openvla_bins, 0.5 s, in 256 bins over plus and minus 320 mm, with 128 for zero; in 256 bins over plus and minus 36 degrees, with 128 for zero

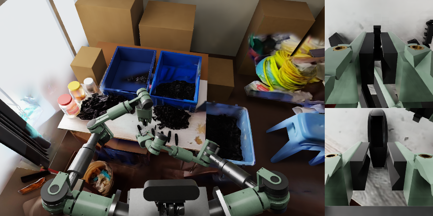R -136 170 1293, -29 -15 95, 92 -32 23, 18. L -113 103 1306, -2 56 83, 99 15 -8, 6. Camera 1188, 1 -56 -83

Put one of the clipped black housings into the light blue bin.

128 128 128 128 127 128 45 128 127 127 128 129 129 3
